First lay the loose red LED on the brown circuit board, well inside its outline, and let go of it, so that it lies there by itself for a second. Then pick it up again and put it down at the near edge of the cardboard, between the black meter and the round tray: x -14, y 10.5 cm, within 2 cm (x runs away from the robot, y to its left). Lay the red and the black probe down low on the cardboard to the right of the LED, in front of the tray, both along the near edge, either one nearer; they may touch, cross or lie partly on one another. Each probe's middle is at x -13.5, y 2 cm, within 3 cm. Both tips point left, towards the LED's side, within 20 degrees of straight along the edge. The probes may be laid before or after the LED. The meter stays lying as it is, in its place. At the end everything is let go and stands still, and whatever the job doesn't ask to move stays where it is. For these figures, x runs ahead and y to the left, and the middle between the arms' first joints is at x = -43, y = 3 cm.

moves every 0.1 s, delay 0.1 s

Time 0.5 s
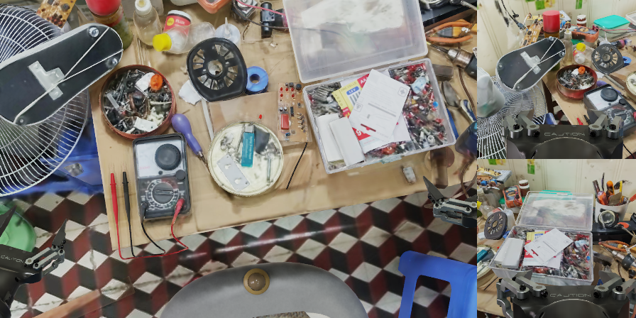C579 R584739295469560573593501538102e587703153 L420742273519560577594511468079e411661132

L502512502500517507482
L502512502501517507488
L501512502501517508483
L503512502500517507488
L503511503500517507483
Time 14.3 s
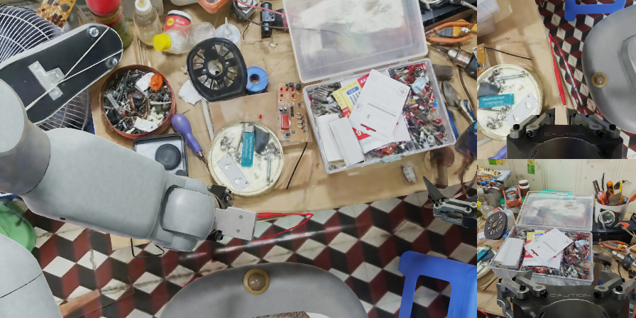C579 R584739295469560573593501538102e587703153 L491773275521597509475514404018e429623278

L469495501500518501500e483484486
L469495502500518501500e480488486
L470496504500517500500
L471497505500517500500
L470499505500517500500
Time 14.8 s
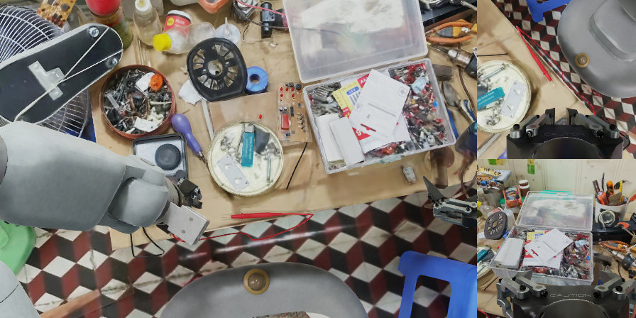C579 R584739295469560573593501538102e587703153 L477771275522597501444514419018e424614273

L469499506500518500500e490493491
L468500507501518501500e488496491
L470500509501517501500
L471501507500517500500
L470502509500517500500
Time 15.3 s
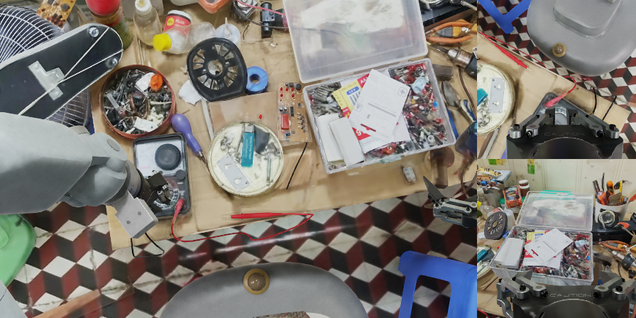C579 R584739295469560573593501538102e587703153 L462770278521597493419514443018e422611270

L470503510500517500500
L470503511501518500500
L471504510501518501500e491505498
L473506507500518501500e491508498
L479512507500514500500
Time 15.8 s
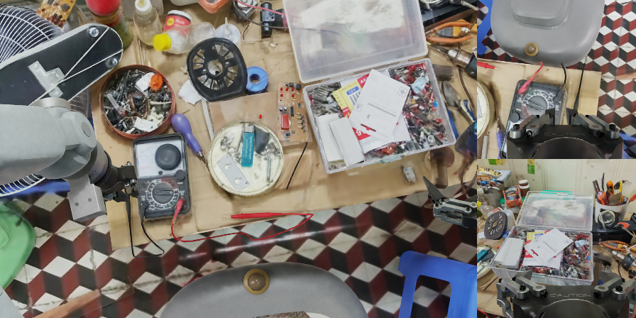C579 R584739295469560573593501538102e587703153 L447772282517598486404513475018e420613270

L483516506500510500500
L486515503500507500500
L493513502500503500500
L497512500
L499511499
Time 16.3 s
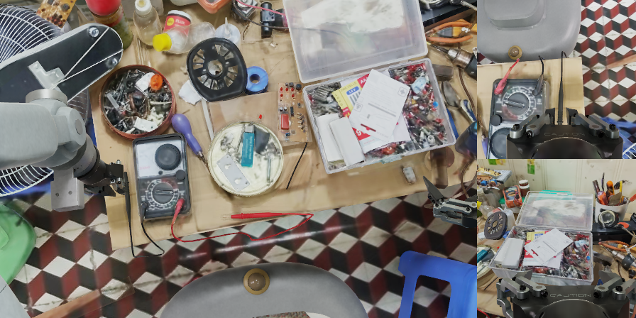C579 R584739295469560573593501538102e587703153 L442779284515598484402513485018e419619272

L500508501
L501507501
L501507501
L500507500
L500507500
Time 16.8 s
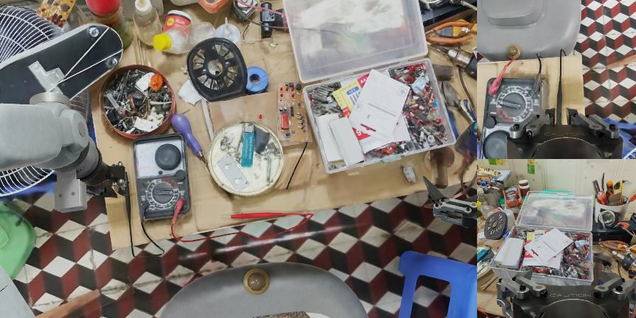C579 R584739295469560573593501538102e587703153 L442783284515598484402513485018e419622274

L500505500
L501502500
hold
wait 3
L502505499
L503509498
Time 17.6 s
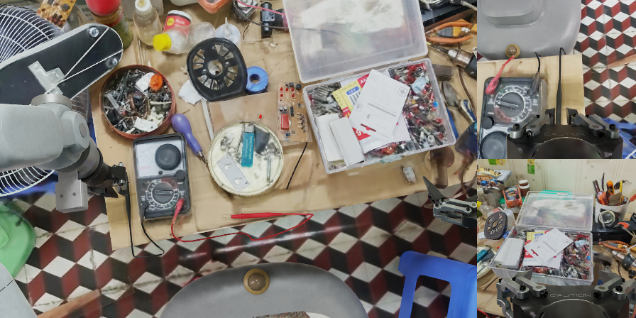C579 R584739295469560573593501538102e587703153 L442785284516598485402513485018e420624274

L503509498500501500500
L502506500
L501505500
L501506499
L501506499
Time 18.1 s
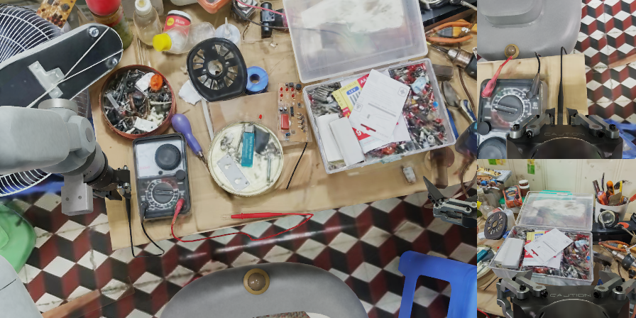C579 R584739295469560573593501538102e587703153 L443789283515598484402513486018e420627276

L501506499
L500504500
L500502500500500500481
L500500501500500500481
L500500501500500500490
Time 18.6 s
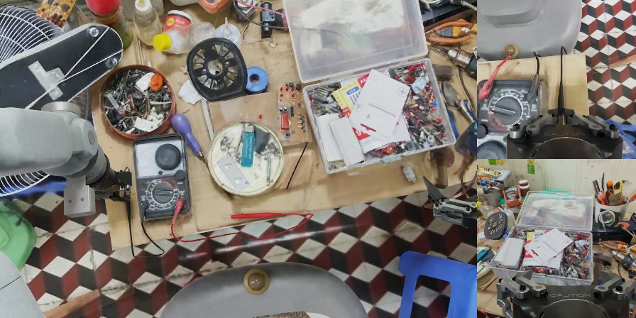C579 R584739295469560573593501538102e587703153 L443790283515598484402513486009e420629276

L500500500500500500492e496501498
L500500500500500500492e496501498
L500500499500500499492
hold
hold
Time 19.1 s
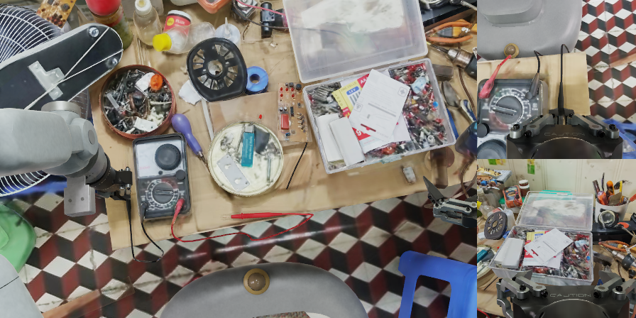C579 R584739295469560573593501538102e587703153 L444790283516598485402514487009e419629276

hold
hold
hold
hold
L498486499499497501492
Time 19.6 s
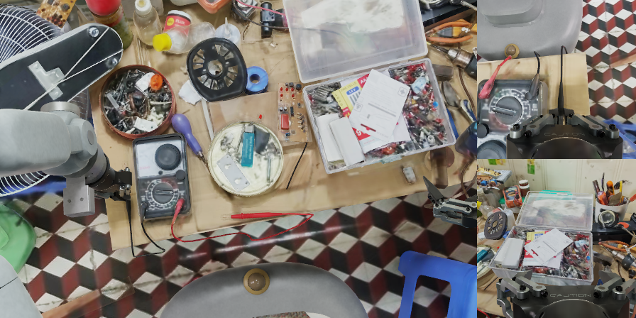C579 R584739295469560573593501538102e587703153 L443790283516597485402514486009e419627275

L497472498499493501492
L505461497499489502492
L512458490498485502492
L520470489499483500492
L522484488500482500492
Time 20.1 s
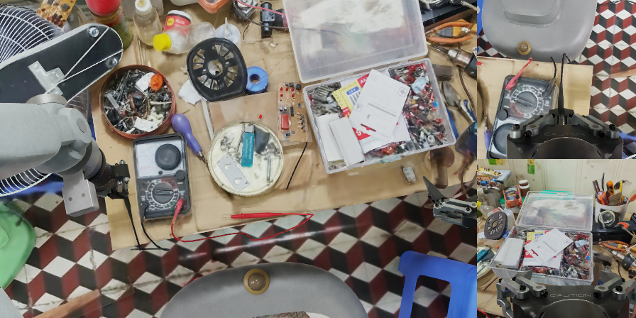C579 R584739295469560573593501538102e587703153 L447773282517598487408511464009e418616270

L527493486499482500492
L532495489500482500492e493501496
L533497488500482500492e492505497
L535497486499482499492
L534498488500482499492
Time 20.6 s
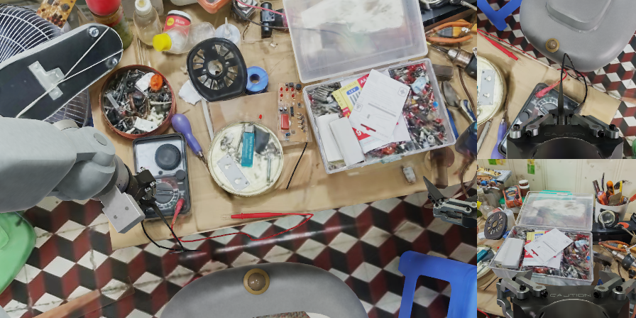C579 R584739295469560573593501538102e587703153 L462771277520598495426511433009e415615268

L534499489500482499492
L534501490499482499492
L534502493500482499492
L534503496500482500492
L534504496500482500492
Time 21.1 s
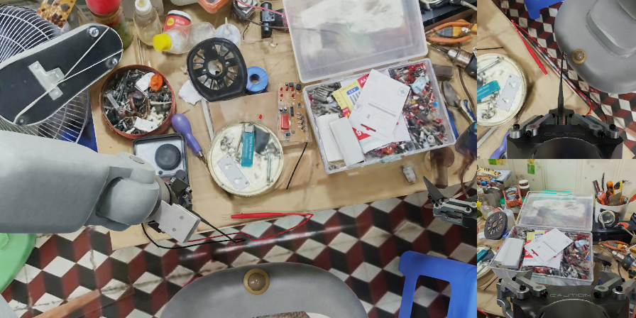C579 R584739295469560573593501538102e587703153 L479772275521598503455512412009e415623271

L534506500501482499492e503529511
L534507500500482499492
L534507502500482500492
L534508505500482500492
L532510505500482499492e524525516
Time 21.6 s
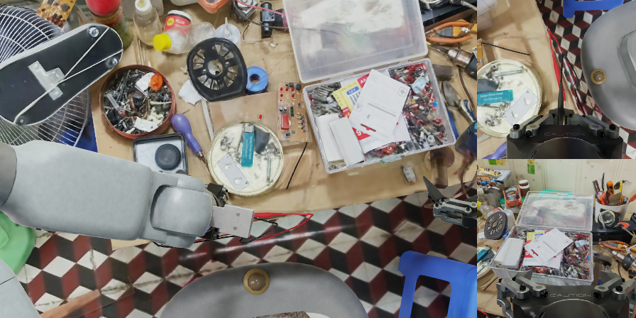C579 R584739295469560573593501538102e587703153 L496776276518598511488513402009e418638276

L530511506501482499492e529521517
L516507504501490501492
L511510501500495500492
L511514505500495500492e525503511
L512515502500496500492e531500513
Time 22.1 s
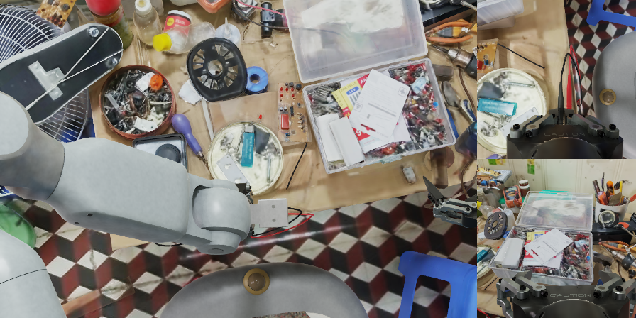C579 R584739295469560573593501538102e587703153 L506782277517598514509512401009e426647281

L505507505
L501508501
L502510501e513500505
L502510501e514499505
L501507503
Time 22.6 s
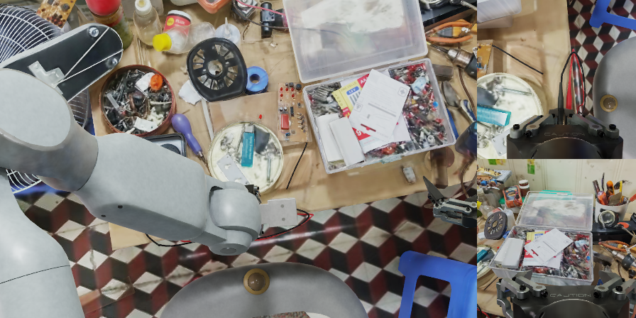C579 R584739295469560573593501538102e587703153 L508787279516597516510514401009e435648285

L500506502
L501507500
L501507500
L502506500
L501504500499500500514
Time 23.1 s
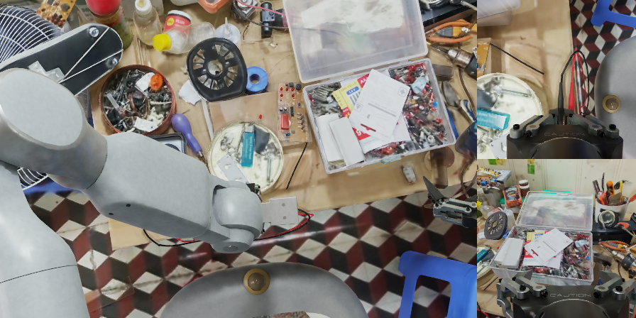C579 R584739295469560573593501538102e587703153 L509790280516597516510514402009e437650285

L501502499499500500507
hold
hold
hold
hold
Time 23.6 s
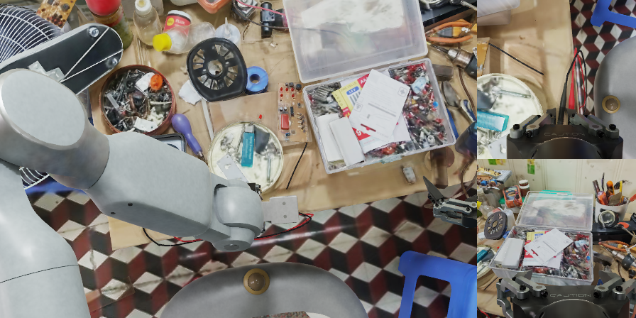C579 R584739295469560573593501538102e587703153 L509790280516598515510514401015e437649285

hold
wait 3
L497486498
L495472496
L496464500501504500500
L498464502501508501500
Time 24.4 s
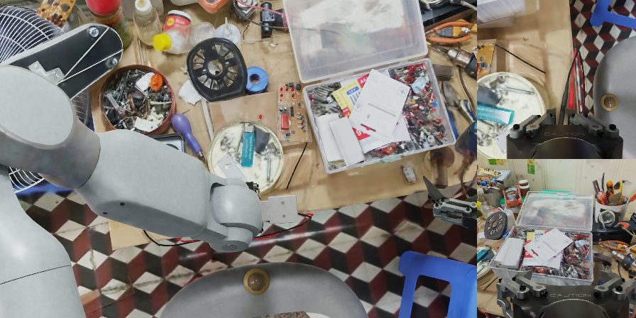C579 R584739295469560573593501538102e587703153 L507783279516598515509514401015e436644285

L499474506501513501500e509462498
L501484508502517501500e515467499
L499492510502519503500
L500493511502519503500
L500494515503518502500
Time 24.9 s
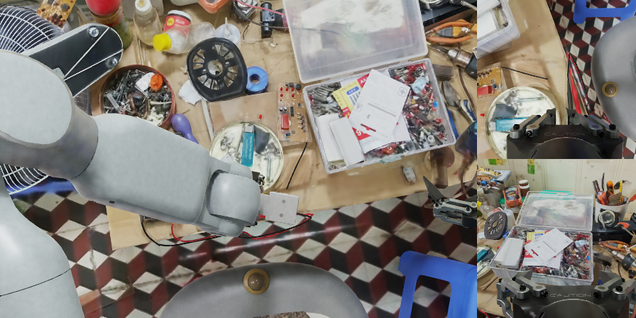C579 R584739295469560573593501538102e587703153 L507773283517598512477516404015e440627284

L500495515502518502500e503491498
L499496517502518502500e498496498
L500496520503517502500
L500498521503518502500
L500499521502519502500e497501500
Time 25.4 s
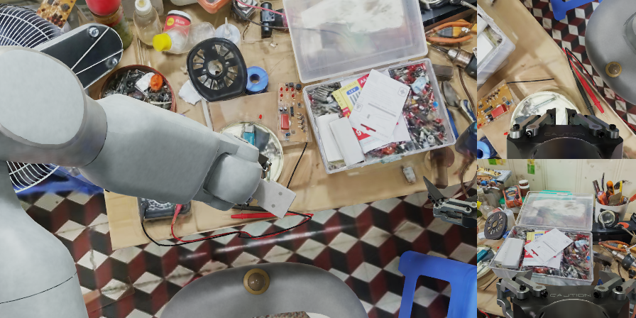C579 R584739295469560573593501538102e587703153 L508771291518598510445518418015e444622283

L497500522502518503500e490507500
L500500523502517501500
L501500521503518501500
L498501521503518502500e496506501
L498501519502518503500e490512501
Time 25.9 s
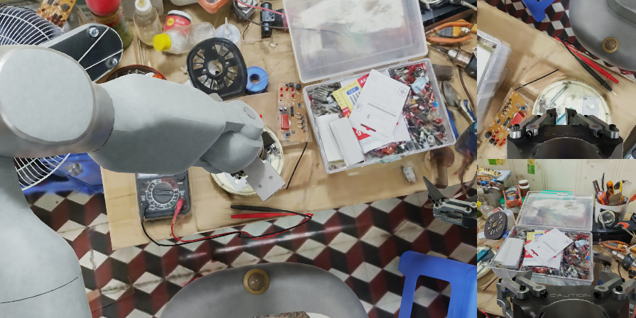C579 R584739295469560573593501538102e587703153 L507771300517598508422518441015e446622284

L500500520502517502500
L501499521503518501500
L499500520503518502500e495510501
L498501520502518502500e489515502
L501501519502517501500
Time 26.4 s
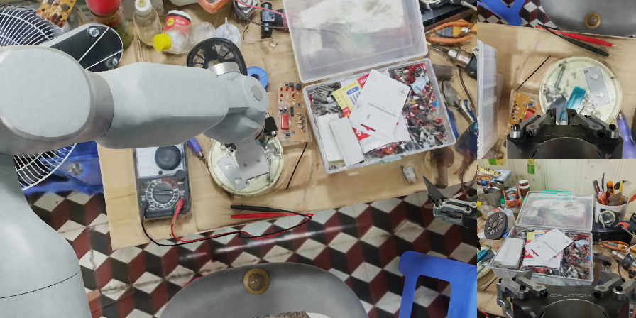C579 R584739295469560573593501538102e587703153 L507772309515599505404516476015e444627285

L500500522503518502500
L500501520502519502500e495515502
L499503520502518502500e489521502
L500505517502516501500
L500502512502509501500
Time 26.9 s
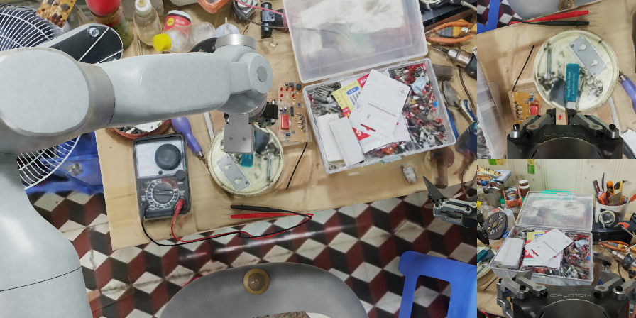C579 R584739295469560573593501538102e587703153 L507774319513599503401513510015e442634286

L500503509e489518500
L500506507e483525499
L501506507500500499500
L501503508
L500503506e491517499
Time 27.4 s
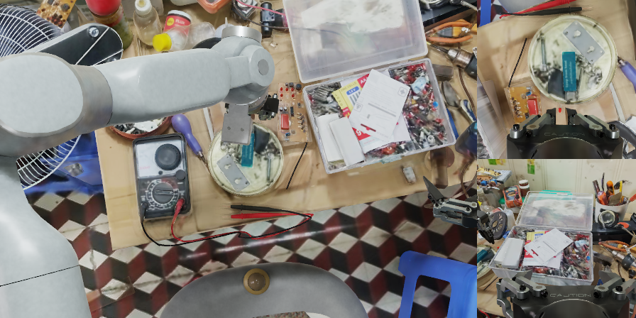C579 R584739295469560573593501538102e587703153 L507776322513599504402512512015e439641286

L501504505500501500500e489521498
L501504505
L500502507
L499501504
Le496507499
